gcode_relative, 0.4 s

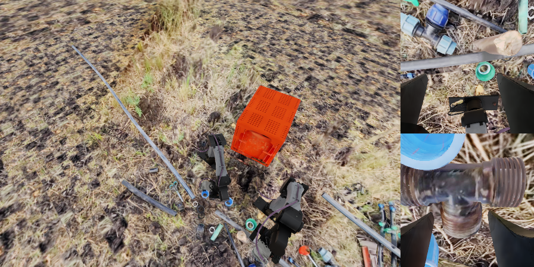R 151 -45 24, 10 -18 -98, -75 -66 4, 69. L 274 309 304, 47 -2 -88, -2 -100 1, 87. Camera 557 176 1324, -42 -42 -81, -71 70 0

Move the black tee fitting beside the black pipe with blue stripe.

T1 G91 G1 X1.0 Y-0.1 Z0.5 A0.4 B-0.4 C0.2 S64.1
